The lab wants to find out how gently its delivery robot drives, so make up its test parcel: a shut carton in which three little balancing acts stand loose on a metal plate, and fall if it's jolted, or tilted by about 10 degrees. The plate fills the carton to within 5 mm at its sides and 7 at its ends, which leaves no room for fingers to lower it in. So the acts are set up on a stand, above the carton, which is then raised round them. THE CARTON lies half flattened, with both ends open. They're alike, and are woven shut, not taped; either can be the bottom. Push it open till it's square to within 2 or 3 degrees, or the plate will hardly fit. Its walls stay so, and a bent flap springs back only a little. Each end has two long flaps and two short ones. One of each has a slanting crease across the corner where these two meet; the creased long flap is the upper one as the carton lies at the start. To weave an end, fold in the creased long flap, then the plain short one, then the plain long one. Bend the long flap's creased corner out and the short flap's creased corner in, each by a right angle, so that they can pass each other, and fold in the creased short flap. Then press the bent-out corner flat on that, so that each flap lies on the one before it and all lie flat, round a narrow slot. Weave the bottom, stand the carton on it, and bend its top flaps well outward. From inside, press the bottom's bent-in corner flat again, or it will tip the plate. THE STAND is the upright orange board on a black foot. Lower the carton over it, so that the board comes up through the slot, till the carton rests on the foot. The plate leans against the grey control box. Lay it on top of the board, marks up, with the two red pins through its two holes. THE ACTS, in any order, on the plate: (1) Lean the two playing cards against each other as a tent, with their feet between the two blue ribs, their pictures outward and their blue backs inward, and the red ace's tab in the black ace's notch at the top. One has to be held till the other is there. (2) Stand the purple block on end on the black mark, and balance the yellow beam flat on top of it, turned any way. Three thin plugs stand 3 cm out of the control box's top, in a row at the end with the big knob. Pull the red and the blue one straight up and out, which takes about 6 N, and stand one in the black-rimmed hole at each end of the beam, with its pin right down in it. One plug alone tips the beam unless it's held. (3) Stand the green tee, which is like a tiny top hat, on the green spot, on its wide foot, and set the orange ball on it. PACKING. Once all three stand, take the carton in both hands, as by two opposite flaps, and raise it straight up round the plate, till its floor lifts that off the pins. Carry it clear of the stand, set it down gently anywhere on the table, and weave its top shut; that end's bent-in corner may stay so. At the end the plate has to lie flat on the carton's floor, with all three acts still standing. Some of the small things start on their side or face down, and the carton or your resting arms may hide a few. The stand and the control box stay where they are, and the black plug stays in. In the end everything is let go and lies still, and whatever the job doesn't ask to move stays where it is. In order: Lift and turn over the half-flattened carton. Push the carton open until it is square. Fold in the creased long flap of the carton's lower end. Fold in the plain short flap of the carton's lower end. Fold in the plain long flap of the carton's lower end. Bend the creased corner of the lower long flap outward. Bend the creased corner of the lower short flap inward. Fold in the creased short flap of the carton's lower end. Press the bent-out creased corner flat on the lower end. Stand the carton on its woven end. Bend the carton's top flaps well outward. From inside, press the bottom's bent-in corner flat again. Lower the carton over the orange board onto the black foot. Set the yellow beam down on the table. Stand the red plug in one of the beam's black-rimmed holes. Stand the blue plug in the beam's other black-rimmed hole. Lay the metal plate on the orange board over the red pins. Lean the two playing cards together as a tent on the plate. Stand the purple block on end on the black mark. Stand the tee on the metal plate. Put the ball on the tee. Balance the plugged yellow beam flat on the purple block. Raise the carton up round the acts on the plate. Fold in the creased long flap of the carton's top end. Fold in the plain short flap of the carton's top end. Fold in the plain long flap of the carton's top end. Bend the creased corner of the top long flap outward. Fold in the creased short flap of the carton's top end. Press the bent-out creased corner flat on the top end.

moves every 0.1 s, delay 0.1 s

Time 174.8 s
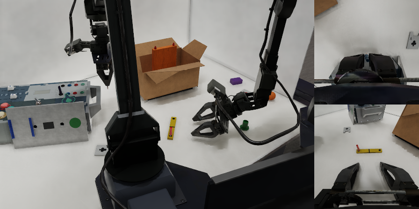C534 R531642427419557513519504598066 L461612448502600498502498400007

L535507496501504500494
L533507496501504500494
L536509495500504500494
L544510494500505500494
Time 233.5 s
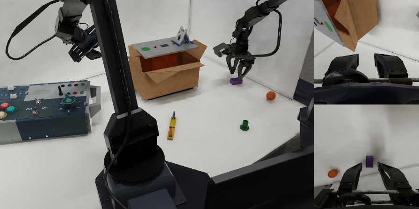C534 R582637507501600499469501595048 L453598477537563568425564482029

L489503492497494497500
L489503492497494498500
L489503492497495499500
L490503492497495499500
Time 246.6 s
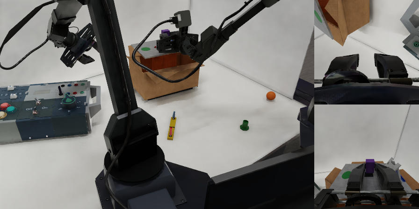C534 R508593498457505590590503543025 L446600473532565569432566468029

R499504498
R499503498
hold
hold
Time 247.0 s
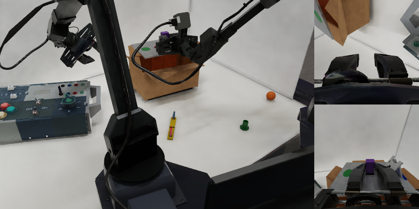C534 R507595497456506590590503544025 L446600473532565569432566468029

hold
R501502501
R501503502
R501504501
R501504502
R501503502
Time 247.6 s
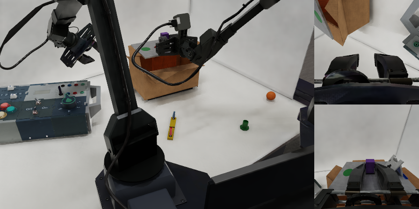C534 R507596497456506589590503544025 L446600473532565569432566468029

R502502502
R502500502
R502501502
R502501502500500500516
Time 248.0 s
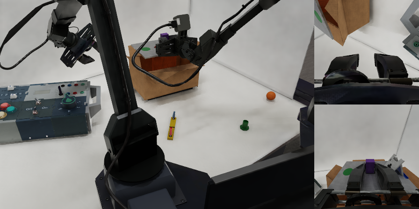C534 R507596497456506589590503544025 L446600473532565569432566468029

R502501502500501500516
R502501502500501500512
R502501502
hold
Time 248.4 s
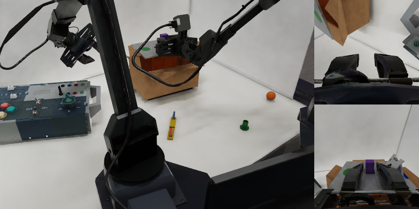C534 R507596497456505590590503544040 L446600473532565569432566468029

hold
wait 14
R504495491
R508490481
R513485470500499499500
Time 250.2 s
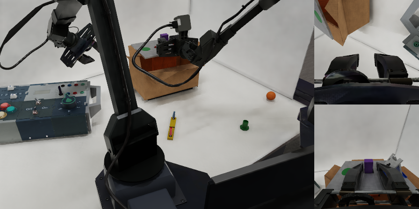C534 R509596497457506590590503543040 L446600473532565569432566468029

R514481461500497499500
R514481461500497499500
R519494464497495496500
R524507467494493493500
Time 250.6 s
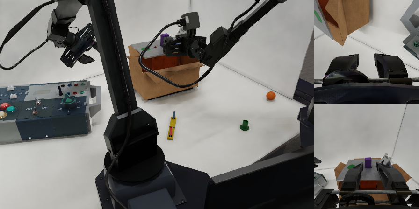C534 R514592486456507589590503544040 L446600473532565569432566468029

R525513471492492491500
R525516472492491491500
R525519472491490490500
R522520473492490491500
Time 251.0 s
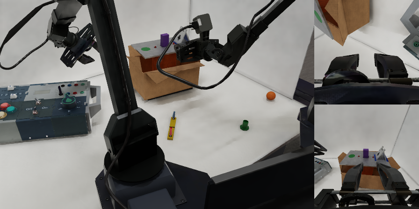C534 R523596478450520584586499551040 L446600473532565569432566468029

R523521473492490491500
R525522471491490490500
R524521473491491491500
R524522473491491491500
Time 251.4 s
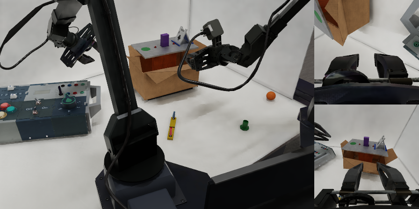C534 R532603469444535575579496561040 L446600473532565569432566468029

R526524472491490490500
R525523474492491490500
R526524474491491490500
R528525473491491489500
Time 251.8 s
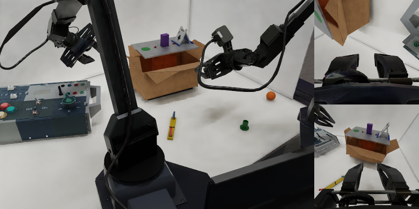C534 R539608462441546566573495569040 L446600473532565569432566468029

R527524476491491490500
R528525476491491490500
R531527475491491489500
R529525476491492489500
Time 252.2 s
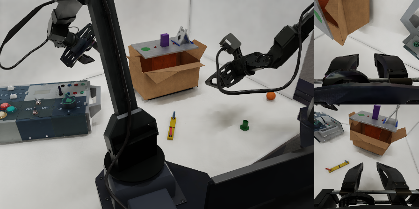C534 R548616453440560553563495578040 L446600473532565569432566468029

R529525475491492489500
R531526474491492489500
R530525476491492490500
R530525476491492489500
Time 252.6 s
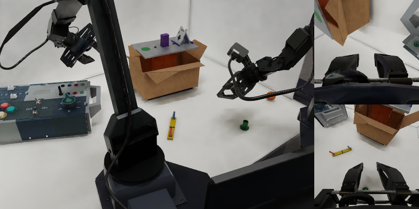C534 R556622446442569542556497583040 L446600473532565569432566468029

R530526476491492489500
R529525476491492489500
R523518483494494492500
R520515486495495493500
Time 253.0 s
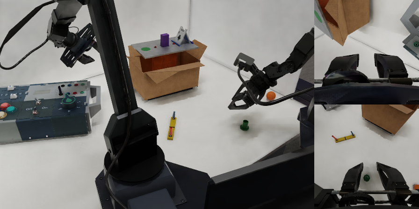C534 R563628439445578530548500588040 L446600473532565569432566468029

R519515486495496493500
R519515486496496493500
R517514487496496493500
R516513489496497494500
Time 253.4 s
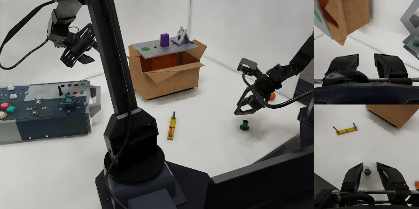C534 R567631436448582524544501590040 L446600473532565569432566468029

R516513490496498494500
R515512491497498494500
R515512491497498494500
R515512491496498495500
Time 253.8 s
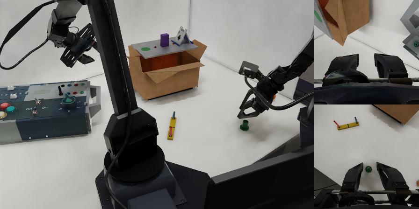C534 R569632434450584521541502591040 L446600473532565569432566468029

R514511492497498495500
R512510494498498496500
R510508494498499496500
R509507495498500496500
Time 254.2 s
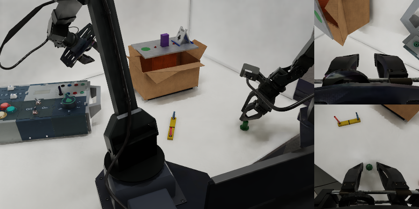C534 R571634432450585518540503592040 L446600473532565569432566468029

R509507496499500497500
R508506496499500497500
R506505497
R504503498
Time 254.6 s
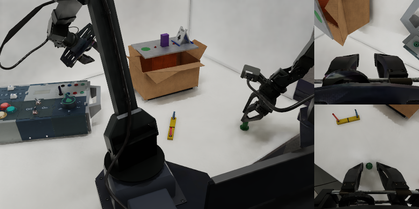C534 R572635432452586518540503591040 L446600473532565569432566468029

R503502498
R502501499
hold
hold
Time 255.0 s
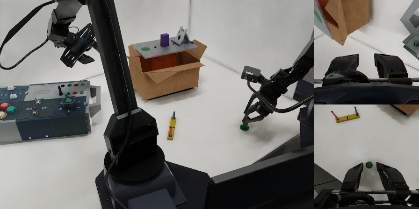C534 R573635432453587518540503591040 L446600473532565569432566468029

hold
R500506499
R501511499
R500512500
R499507500
R499505501
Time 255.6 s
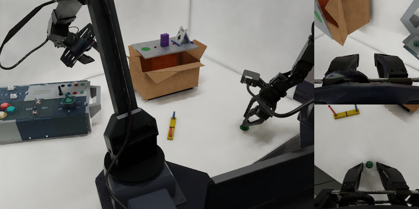C534 R573639432454587517540503592040 L446600473532565569432566468029

R500506501
R500507501
R500507501
R500507501
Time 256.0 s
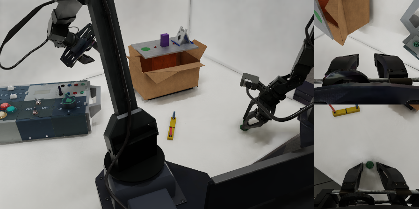C534 R573641431454587517539502592040 L446600473532565569432566468029

R500504501
hold
hold
hold
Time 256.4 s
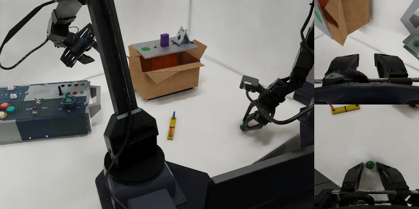C534 R573643431453587517538502592040 L446600473532565569432566468029

R500499501500502501468
R500499501500501501468
R501500500500501500480
R500500500500500500492
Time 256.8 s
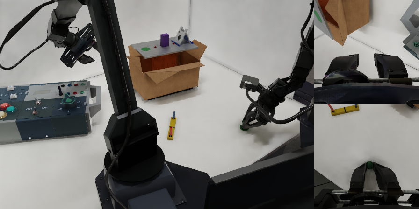C534 R573643431453586518540503592017 L446600473532565569432566468029

R500500500500500500492
R500500500500500500492
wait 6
R499486500499500499490
R498473501499500497490
R485460510499501497490
R472454517498501497490
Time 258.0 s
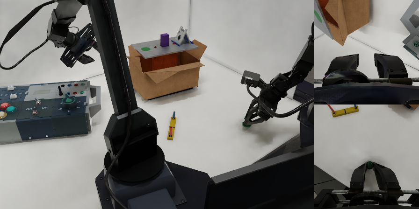C534 R574637432456588517540503591017 L446600473532565569432566468029

R461451524499502500490
R459451528501503501490
R455452531502502503490
R453452533503502504490
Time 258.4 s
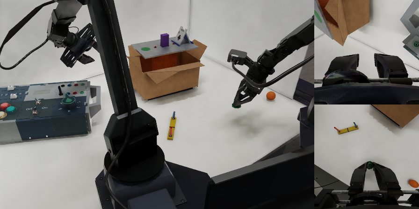C534 R563622438458590516543504590017 L446600473532565569432566468029

R451454534503503505490
R450456533503503505490
R449457534502503504490
R449458536501503502490
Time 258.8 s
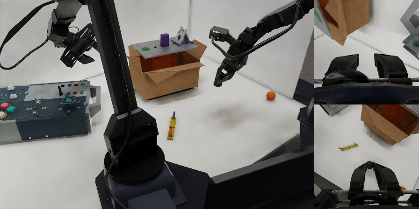C534 R548609449456588519546503589017 L446600473532565569432566468029

R454464533501503502490
R459468529501503502490
R461471527501502503490
R473478519502501503490
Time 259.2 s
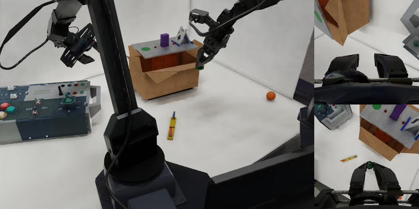C534 R532599459457588521549503587017 L446600473532565569432566468029

R473478519502502502490
R468476522502502502490
R462473525501502503490
R472478518501501503490
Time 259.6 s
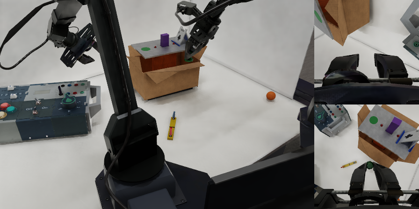C534 R525595464458588522550503586017 L446600473532565569432566468029

R472478520502502503490
R468478523502502503490
R463477526502502503490
R473479519502502503490
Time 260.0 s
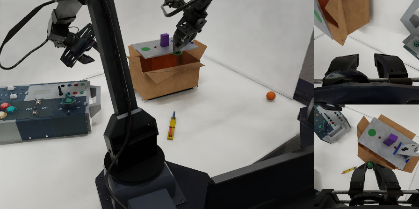C534 R516592471459588522552503585017 L446600473532565569432566468029

R472480520501502504490
R467479523502502504490
R463478527502502504490
R473480519502502503490
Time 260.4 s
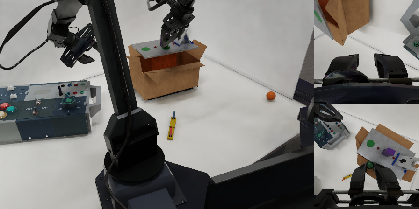C534 R505591478459588523554503584017 L446600473532565569432566468029

R472482519502502503490
R469483522502502504490
R469484522502502504490
R473483519502502504490
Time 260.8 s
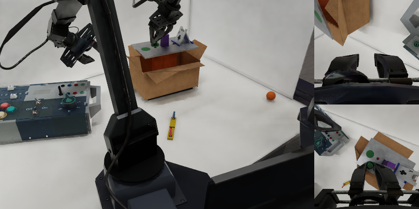C534 R497591483460589524556503583017 L446600473532565569432566468029

R479487515502501504490
R485490511502501504490
R489491509502501504490
R491487507502501504490
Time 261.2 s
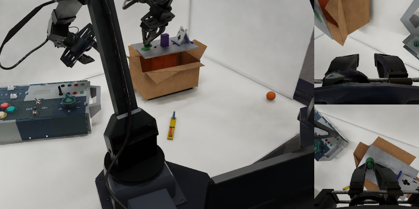C534 R492595487461589524557503582017 L446600473532565569432566468029

R492486505503500504490
R493485505503500505490
R494487504503500505490
R496489503502500504490
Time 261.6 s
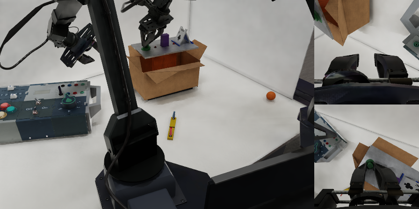C534 R491596488460588525557503582017 L446600473532565569432566468029

R497492502502500503490
R497490502502500503490
R497488502502500503490
R498488501
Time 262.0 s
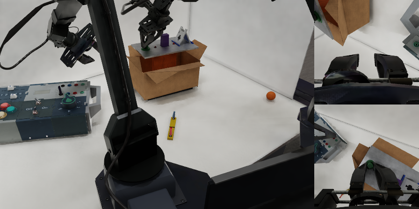C534 R490597489459588525557503582017 L446600473532565569432566468029

R499488501
R499488501
R499488501
R499488501
R499488501
R499489501
R499489501
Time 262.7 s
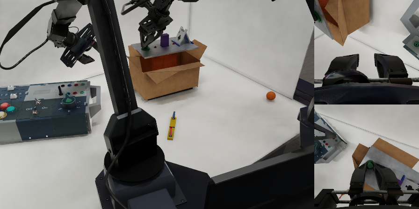C534 R490597489459587526557503582017 L446600473532565569432566468029

R499491501
R499493501
R499496501
R499497501
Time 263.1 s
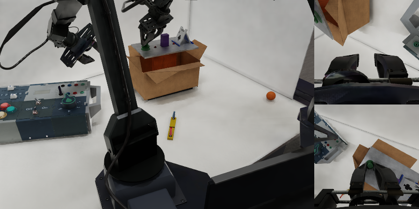C534 R490595489458587526557503582017 L446600473532565569432566468029

R499497501
R499498501
R499498500
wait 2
R500503500500500500505
R500506500
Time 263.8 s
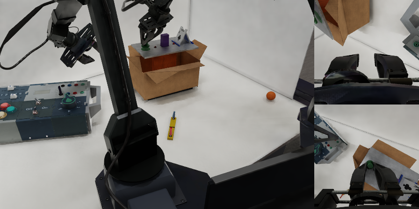C534 R490594489458587526557503582017 L446600473532565569432566468029

R500508500
R502510499
R503510499499500498507
R503509499
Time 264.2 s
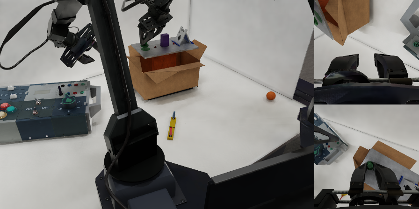C534 R489594489456586527557503582017 L446600473532565569432566468029

R503509499499500498509
R502510498
R502509498499500498514
R502510498
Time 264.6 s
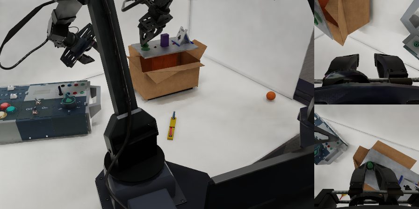C534 R489594489456586527557503582020 L446600473532565569432566468029

R502509498499500498511
R502509498
R502508499
R500506499
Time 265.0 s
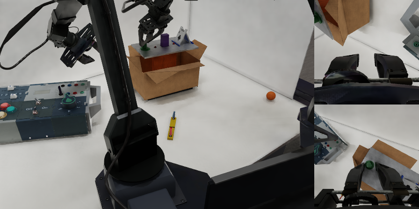C534 R490595489457586527557503582033 L446600473532565569432566468029

R500505499
R500503500
R500502500
hold
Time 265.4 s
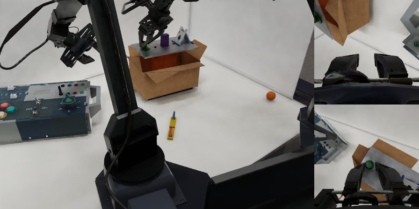C534 R490596489458587526557503582033 L446600473532565569432566468029

hold
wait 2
R500488500
R500477499
R509465486
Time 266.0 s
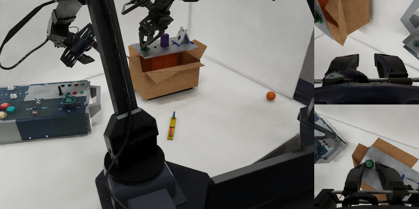C534 R491596489459588526557503582033 L446600473532565569432566468029

R518456473
R528462469502497501526
R532475470503495498526
R532487477503494496515
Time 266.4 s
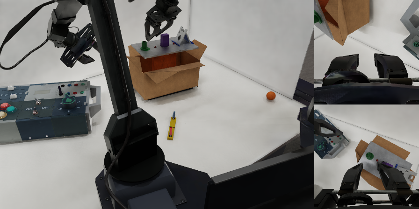C534 R498587482460588526557502582050 L446600473532565569432566468029

R534498487503493494500
R535506493504492492500
R537511497504492491500
R527507500503494494500
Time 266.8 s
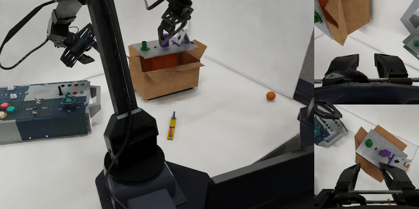C534 R510588477466591525550494586058 L446600473532565569432566468029

R528507502502495495500
R532510501503493493500
R537513501503492492500
R527508501502495494500
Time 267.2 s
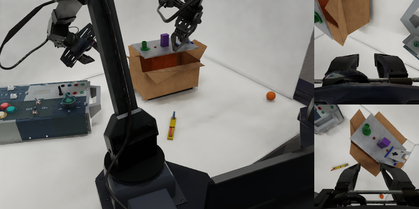C534 R522593477474593525541487590058 L446600473532565569432566468029

R527509500502495494500
R532512499502493493500
R537515500502492492500
R527510501501495494500
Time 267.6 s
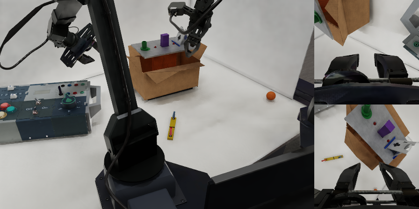C534 R531597477479594525534483592058 L446600473532565569432566468029

R527511500501495494500
R532513499501494493500
R537516499501493492500
R527511501500495494500
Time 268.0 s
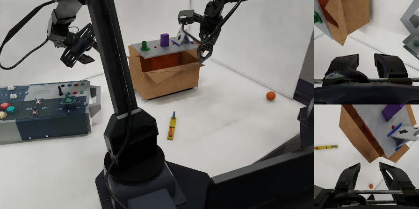C534 R542602477486596525526479594058 L446600473532565569432566468029

R527512501500495494500
R532515499499494493500
R539518499499493491500
R528512500500496494500
